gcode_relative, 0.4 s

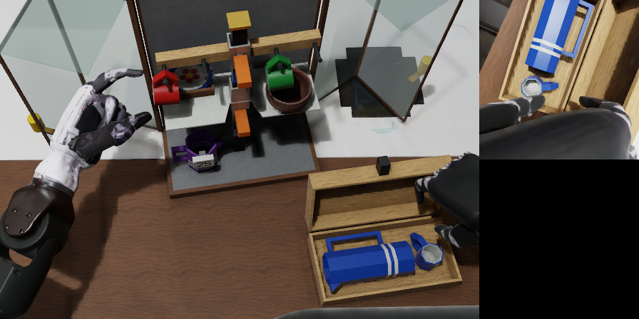R 405 -206 107, -3 26 -97, 87 48 10, 37, tips -26 88 164, -28 147 171, -36 102 114, -47 103 106, -63 105 95. L 517 186 228, 17 -92 36, 97 22 11, 54, tips 15 98 155, 12 171 153, 27 113 100, 43 111 100, 65 111 101. Camera 97 54 858, 46 0 -89, 1 -100 0

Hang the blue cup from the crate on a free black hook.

T1 G91 G1 X-10.0 Y-14.9 Z-14.6 A8.5 B8.9 C-10.0 S45.5
T1 M100 (thumb) 0.0 -1.0 0.3
T1 M100 (index) 0.0 1.4 0.1
T2 G91 G1 X0.0 Y0.0 Z0.0 A0.0 B0.0 C0.0 S58.0
